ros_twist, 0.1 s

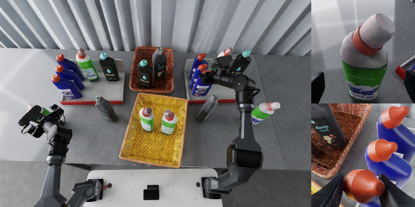R 478 -258 237, 65 40 -64, 35 -91 -21, 40. L 288 476 203, 49 71 -51, 82 -57 0, 96. Camera -4 -8 926, 44 -1 -90, -2 -100 1

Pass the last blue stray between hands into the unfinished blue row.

right_twist: {linear: {x: 0.004, y: -0.002, z: -0.059}, angular: {x: 0.00, y: 0.07, z: 0.14}}
right_gripper: {position: 0.000}
left_twist: {linear: {x: 0.000, y: 0.000, z: 0.000}, angular: {x: 0.00, y: 0.00, z: 0.00}}
left_gripper: {position: 0.096}
